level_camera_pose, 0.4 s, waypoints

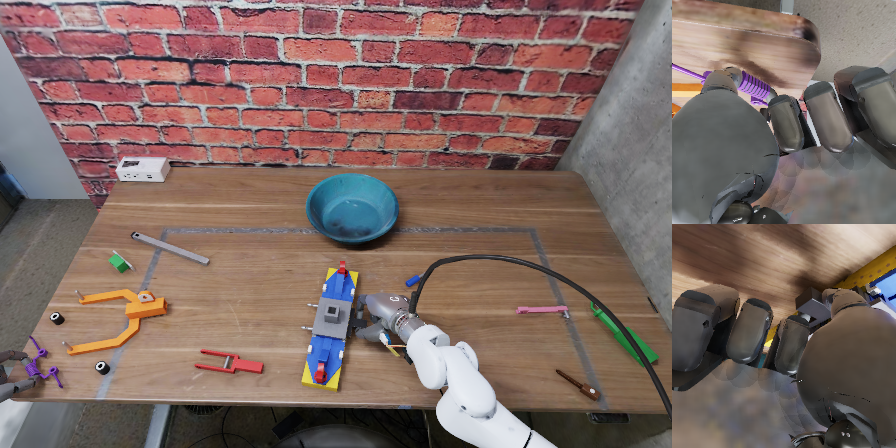R 53 858 448, -46 88 11, -18 2 -98, 19, tips -18 -142 245, -16 -170 246, -3 -137 150, 18 -140 143, 34 -151 127. L -648 869 340, 35 87 36, -74 2 67, 29, tips -45 147 237, -45 185 237, -19 146 142, 0 150 131, 19 159 122. Camera 890, 0 75 66, 100 0 0
R513714362454588511482502402019t500500500i500500500m500500500r500500500l500500500 L338717335535587536426502567029t500500500i500500500m500500500r500500500l500500500

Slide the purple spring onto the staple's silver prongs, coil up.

R513714362454588511481502402000 L356695344534594500455516588000
